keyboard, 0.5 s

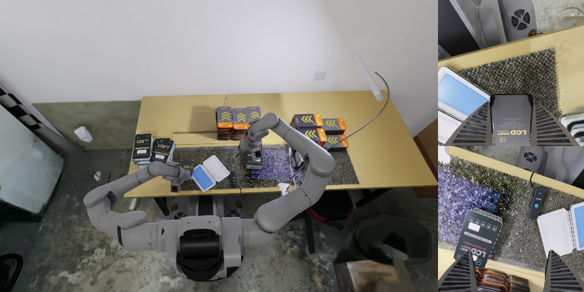R 165 1185 684, -7 98 19, -94 0 -33, 119. L -186 1314 594, 6 94 35, -98 0 19, 65. Camera 1379, 1 85 53, 100 -1 0

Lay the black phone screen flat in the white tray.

R> d4 r3 w3 x1 L> d25 r2 w6 q6 x7
